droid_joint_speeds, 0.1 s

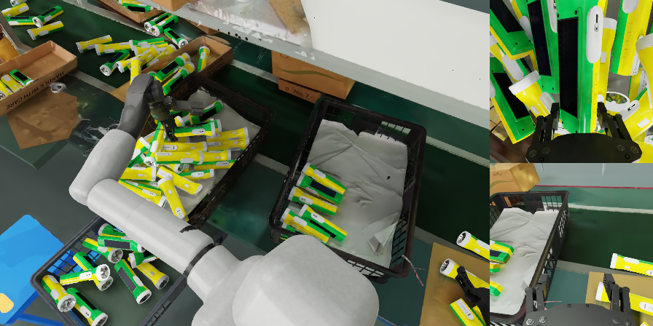R joints -2 28 31 -127 21 61 48, 437 -280 258, 82 47 -32, 47 -88 -8, 72. L joints 71 79 -72 -72 -5 21 -76, 292 688 119, 22 7 -97, -62 -76 -19, 48. Camera -77 17 1030, 41 36 -84, 67 -74 1

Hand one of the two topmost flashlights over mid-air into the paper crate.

[0.22, -0.02, -0.21, 0.03, 0.00, 0.15, -0.10, 0.00, -0.21, -0.34, -0.33, -0.49, -0.01, 0.23, 0.01, 0.76]
